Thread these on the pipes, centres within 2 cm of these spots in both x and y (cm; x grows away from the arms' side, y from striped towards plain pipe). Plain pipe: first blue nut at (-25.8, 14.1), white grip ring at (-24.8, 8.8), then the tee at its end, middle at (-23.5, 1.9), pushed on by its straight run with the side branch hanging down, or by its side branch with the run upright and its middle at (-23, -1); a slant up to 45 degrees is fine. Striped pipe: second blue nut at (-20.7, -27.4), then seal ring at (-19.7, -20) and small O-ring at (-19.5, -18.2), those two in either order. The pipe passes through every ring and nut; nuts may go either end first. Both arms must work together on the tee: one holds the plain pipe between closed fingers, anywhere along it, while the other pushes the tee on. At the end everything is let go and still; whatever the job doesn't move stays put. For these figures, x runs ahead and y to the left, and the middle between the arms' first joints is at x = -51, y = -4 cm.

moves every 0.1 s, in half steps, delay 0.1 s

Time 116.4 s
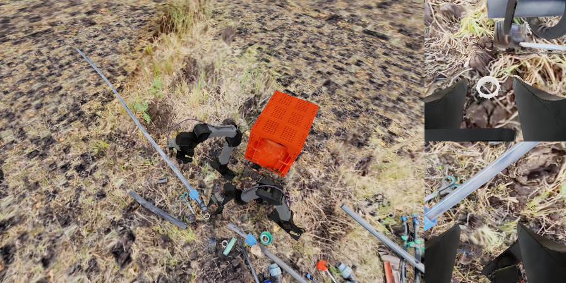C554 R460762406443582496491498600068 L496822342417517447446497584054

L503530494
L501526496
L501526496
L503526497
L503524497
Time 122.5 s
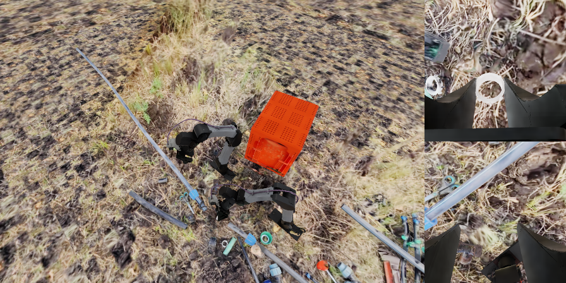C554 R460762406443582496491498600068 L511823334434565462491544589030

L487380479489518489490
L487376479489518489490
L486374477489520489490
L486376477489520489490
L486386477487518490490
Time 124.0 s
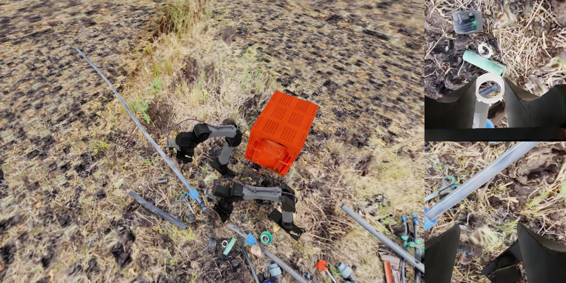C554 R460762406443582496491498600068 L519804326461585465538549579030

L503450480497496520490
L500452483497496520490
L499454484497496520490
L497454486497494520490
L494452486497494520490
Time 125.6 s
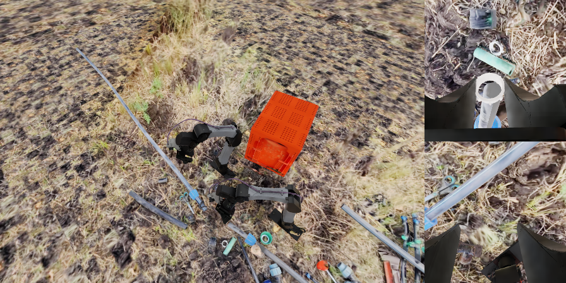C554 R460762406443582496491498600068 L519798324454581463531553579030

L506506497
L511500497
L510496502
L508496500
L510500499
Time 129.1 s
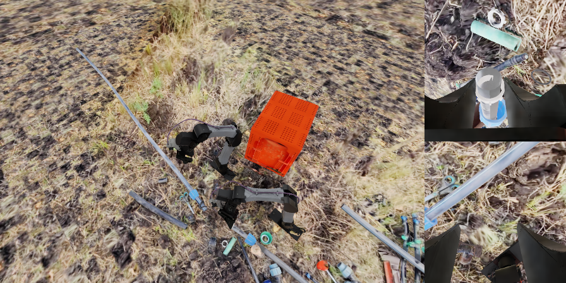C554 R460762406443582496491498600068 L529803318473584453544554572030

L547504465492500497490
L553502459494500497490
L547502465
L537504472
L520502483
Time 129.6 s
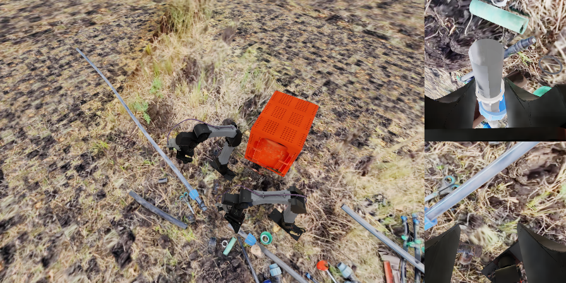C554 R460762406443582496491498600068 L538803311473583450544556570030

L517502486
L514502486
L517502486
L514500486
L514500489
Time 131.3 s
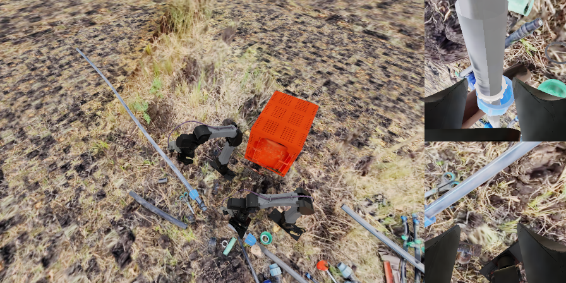C554 R462767403445583493484497599068 L544804307474583451545556570053

R536546471507464496500
R537546469507464496500 L504484507
R538552465507460496500 L507468516
R534544472507466496500 L498466518501500504500
R537546472509462494500 L494442525506502511500
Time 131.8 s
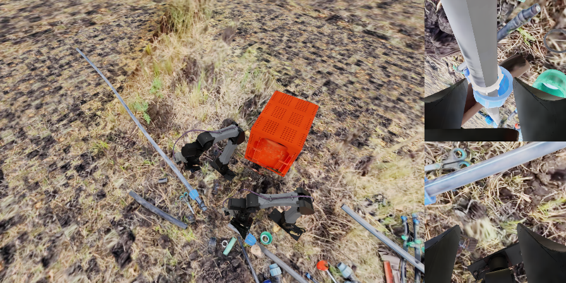C554 R470777396451586484461495592068 L547803307479584450547554570053

R541550468507458496500 L508426531510504507500
R537542475506464494500 L501432530511504511500
R536538479506468494500 L505430523517504514500
R534538478506468497500 L520432514521506507500
R538544476504464496500 L530424510524508504500
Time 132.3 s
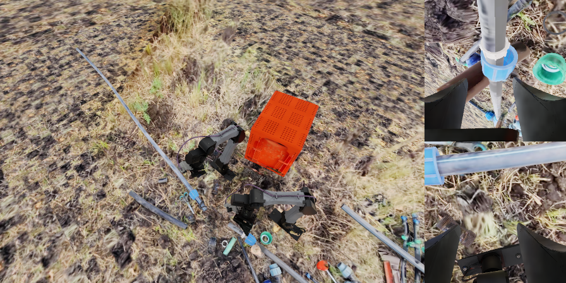C554 R477785391458588477442493581068 L553791309480586454549550572053

R540544478506464494500 L530428490524508507500
R541544479506462494500 L533436476523510509500
R543546478506462494500 L536442468521512507500
R531532486503472497500 L520458483517514506500
R533532488503472497500 L520472478514518506506
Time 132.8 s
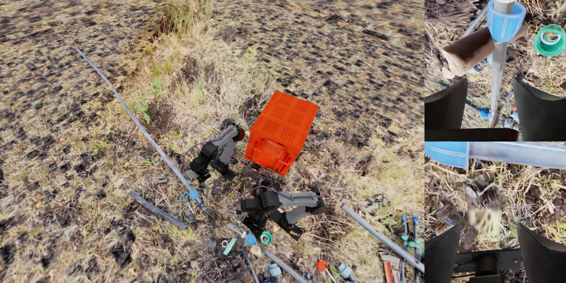C554 R484794387467591473426494567068 L563779302479590463547543577053

R535536485503470497500 L530486468516518504506
R543544483504464496500 L544486454516516504500
R531534489504474496500 L530492473513518502500
R533532490504472496500 L530516479514520500500
R535534488503470497500 L533534476517520500500
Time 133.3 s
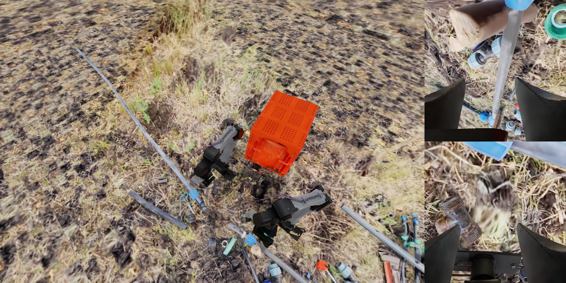C554 R490800384474592470416494554068 L571777292477592469547539579058

R545542486504464496500 L546540466517518500500
R534532492503474497500 L524528482514522503500
R534532492501472496500 L521534487513522504506
R537536492501470496500 L527542485511522506506
R545542489503464494500 L541550479511518506500
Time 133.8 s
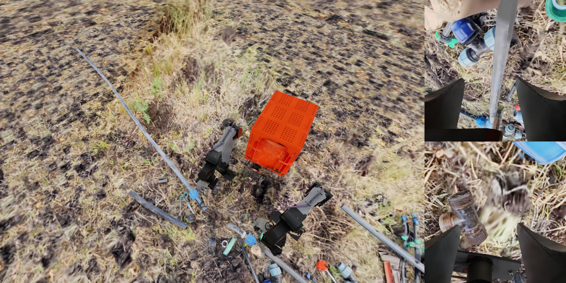C554 R497807381482593468408496539068 L583784285478594476548532582064

R535532493503472497500 L521536487508520506500
R533540493503474497500 L518538487507520507500
R533554493501474496500 L524544482507520507500
R541568496503470494500 L537554475507518507500
R533550499504476496500 L519540485506518509500
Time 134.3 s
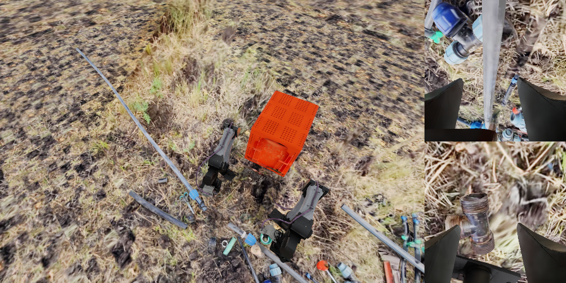C554 R503816379489593466403497523068 L594793279477595480548529583064

R521528502503484497500 L510540479503520511500
R510514502501490499500 L509546469500518514500
R506510503501492499500 L516552465501518513500
R507510504501494499500 L506544477503518511500
R506508503501494499500 L489544483503518511500
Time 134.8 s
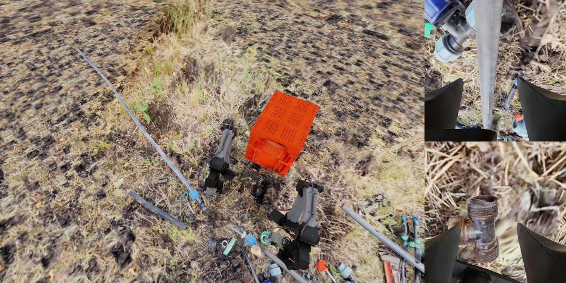C554 R505818379492594466402498518068 L601801272474594480550531581064

R506506503 L479546487501516510500
R503504500 L477548491504512510500
L480542494506508509500
L482536496506508509500
L483530497504506507500
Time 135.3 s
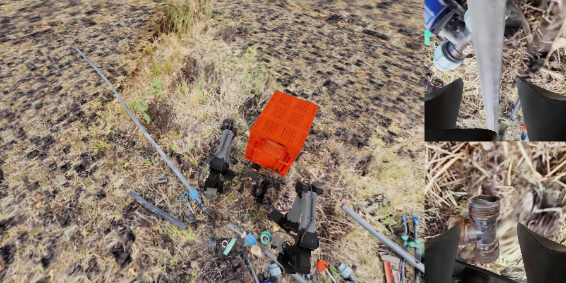C554 R506819379493594466401498516068 L600808269471593479552534578064

L483528500504506507500
L483526500504506507500
L483528500507506507500
L483528500506506509500
L484522501506506509500
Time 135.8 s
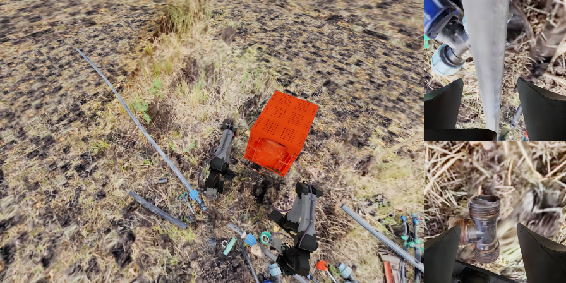C554 R506819379493594466401498515068 L600811268471593479552534578064

L486516506504506507500
L484512504504506507500
L484512504504506507500
L484510504504506507500
L484510504504506507500
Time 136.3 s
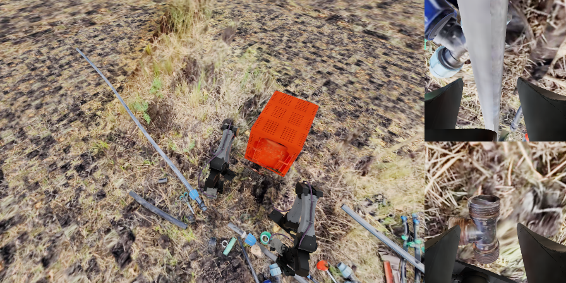C554 R506819379493594466401498515068 L599812268470593480553534578064

L487508504503504506500
L491504503
L494502503
hold
hold
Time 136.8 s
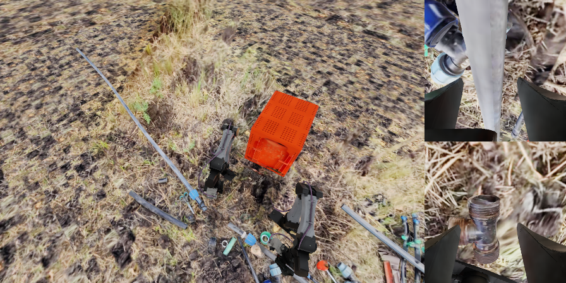C554 R506819379493594466401498515068 L598813268467593481553534578064

hold
hold
R506516494 L500500500501500499460
R510532490500500497500 L501500499501500499460
R509542494 L501500499500500500460
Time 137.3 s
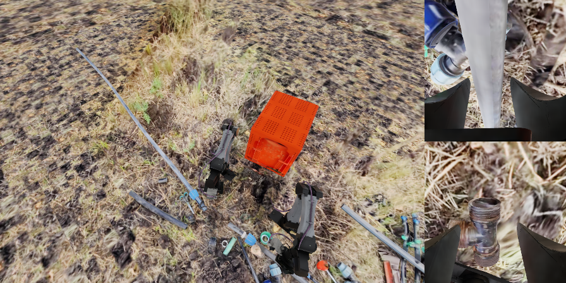C554 R506822378493593465401498514068 L598814268467593482553534578025

R506540500503504497500 L500496497500500500475
R504532499 L501498501501500499479
R503518500 L501498501500500500479
R501516501 L501496499500500500479
R500514500
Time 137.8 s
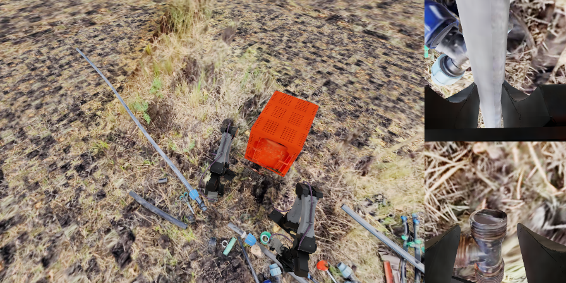C554 R507828377494594466401499514068 L598814268467593482553534577021

R500518500
R500516500 L500496497
R500516500 L500496497
R500516500 L500496497
R499510501 L500496497
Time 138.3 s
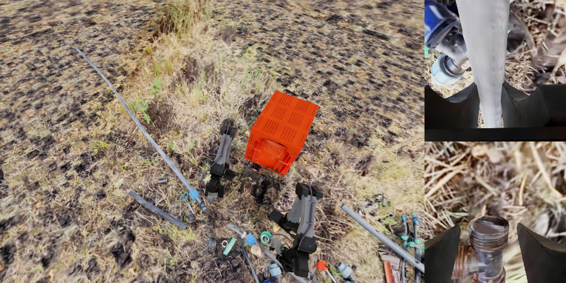C554 R507832377494594466401499514068 L598814268467593482553534577021

R499504501 L500496497
L500496497
L500496497
L500496497
L500496497
L500496497
L500496497
hold
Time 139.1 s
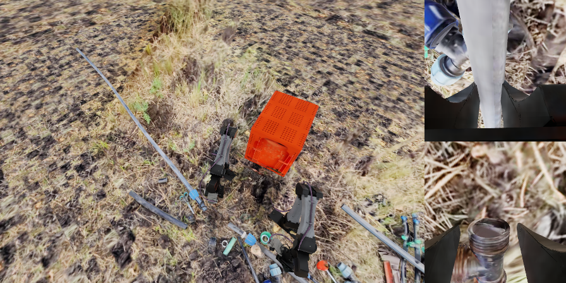C554 R507832377494594466401499515068 L598814268467593482553534578021

hold
hold
hold
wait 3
R500500500500500500460
R500500500500500500460
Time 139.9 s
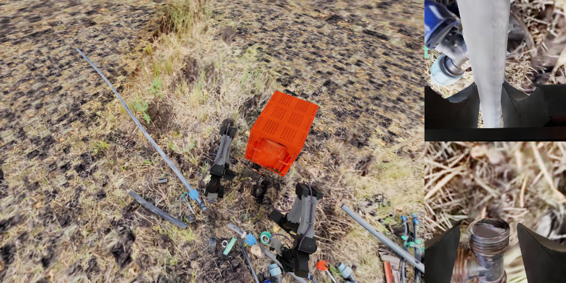C554 R507832377494594466401499515052 L598814268467593482553534578021

R500500500500500500460
R500500500500500500462
R500500500500500500462
R500500500500500500462
R499482496499496504490
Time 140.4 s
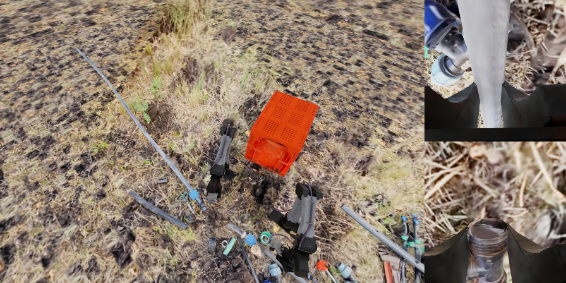C554 R507832377494594466401499516039 L598814268467593482553534578021

R499464490497494508490
R500456477493486518490
R495446458484480527490
R492448446481474535490
R491450442481472541490
R492450438480470545490
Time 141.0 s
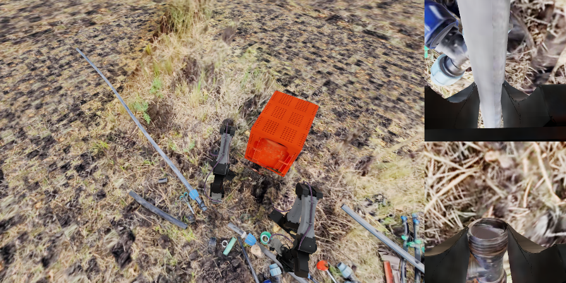C554 R509828373487592463401487502039 L598814268467593482553534578021

R491448436478470546490
R491444439478470549490
R491442442480470551490
R491442442483470551490
R492440443483470551490
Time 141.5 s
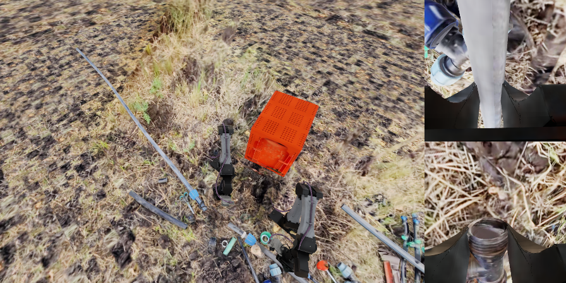C554 R511823363474582449409461484039 L598814268467593482553534578021

R492442443484470552490
R493442442484470552490
R495444446487470552490
R496448450488470554490
R498450452488470554490
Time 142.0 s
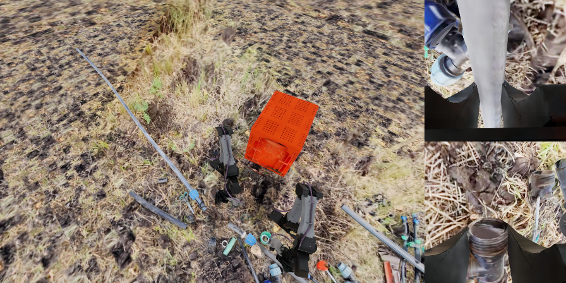C554 R513815352466567434428436472039 L598814268467593482553534578021

R498454458491472556490
R497462469495472558490
R500464475497472559490
R503462475497474559490
R506460475497474559490
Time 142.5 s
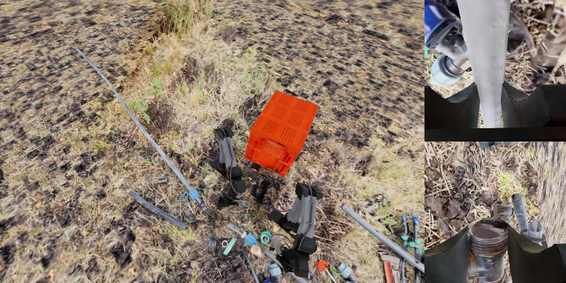C554 R516807342463548420455416470039 L598814268467593482553534578021

R506464475498474561490
R507464473498474561490
R506472469501474561490
R506476463501472561490
R503482463502472559490
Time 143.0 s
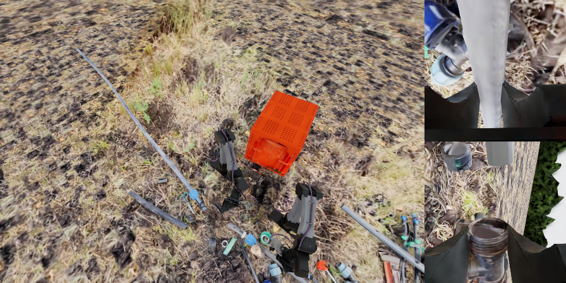C554 R519800334465529411487404474039 L598814268467593482553534578021

R505490465505472554490
R500494469505476545490
R500496480507482533490
R503496483504486527490
R503494483500488523490
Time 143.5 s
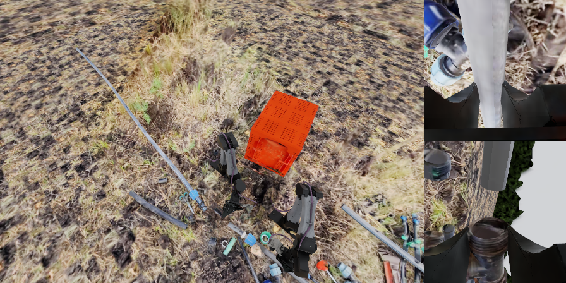C554 R520798328471521407512404475039 L598814268467593482553534578021

R502496482500488523490
R500498483500488523490
R503496483498488521490
R503498483498488521490
R503498489501492518490
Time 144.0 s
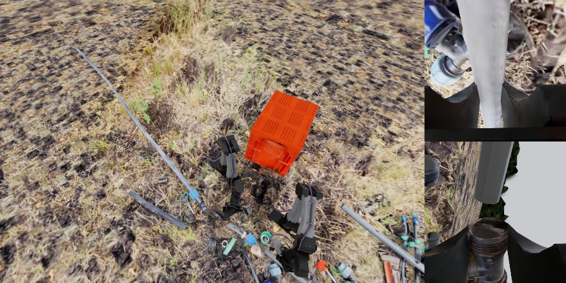C554 R521797324475515404523405479039 L598814268467593482553534578021

R500500494503494514490
R499496499503496509490
R497496500500498506490
R496494499
R496494499
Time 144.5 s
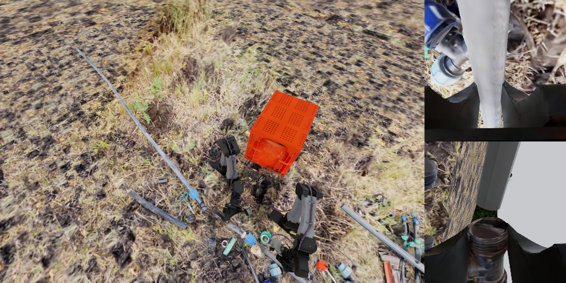C554 R521798323476515404527406478039 L598814268467593482553534578021

R497496500
R499496501
hold
hold
hold
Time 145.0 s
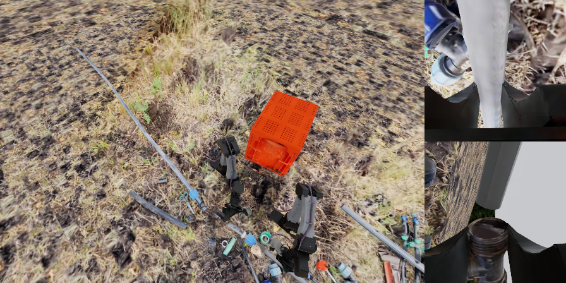C554 R521798323477515404529407478039 L598814268467593482553534578021

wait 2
R503494489
R509492477497502497490
R510492473
R512488469494502497490
R516484473494500497490
R517484478494500497490
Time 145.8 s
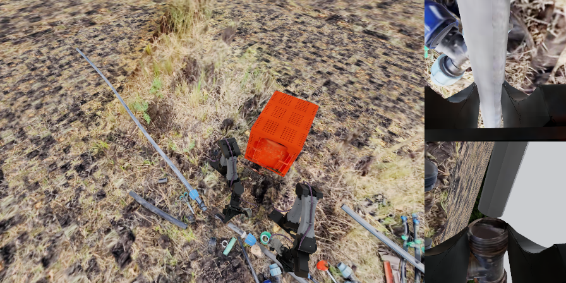C554 R521799321477516404529407478039 L598814268467593482553534578021

R517486480494500497490
R516490482496502496490
R517490483496502496490
R517490483494502497490
R516494485494502497490
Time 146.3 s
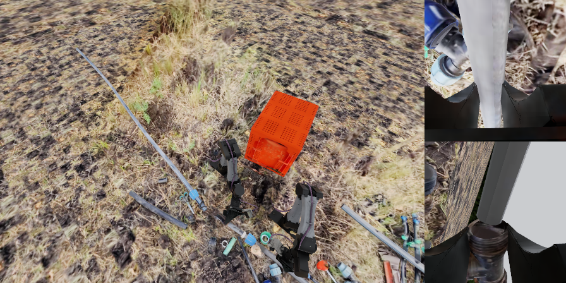C554 R522799320477516404529407478039 L598814268467593482553534578021

R514498486494502497490
R514500486496502496490
R513502487
R513498487
R511492489494502497490
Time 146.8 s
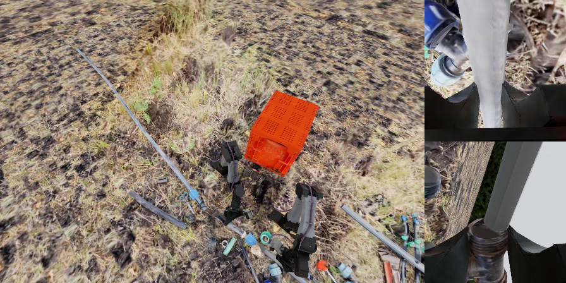C554 R523801320476515404529407478039 L598814268467593482553534578021

R511492489496500496490
R511492489
R511492489
R511492489
R510492490
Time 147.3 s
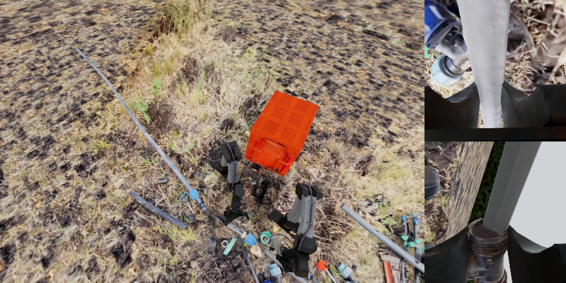C554 R523801319476515404528406479039 L598814268467593482553534578021

R510494493
R509496494
R507500496
R507500496
R506500497
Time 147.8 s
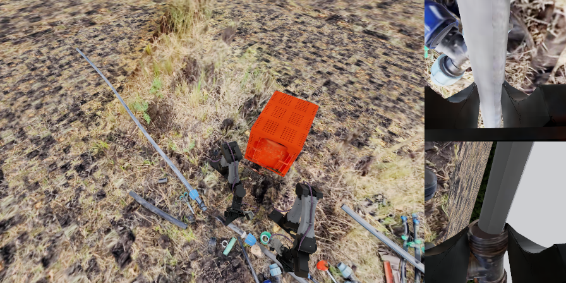C554 R523800319474514404527406479039 L598814268467593482553534578021

R506500497
R506500497
R506500497
R506500497
R506500497
R506500497
R506500497
R506496500
R504492501
R507488501
R508486500
R510488499
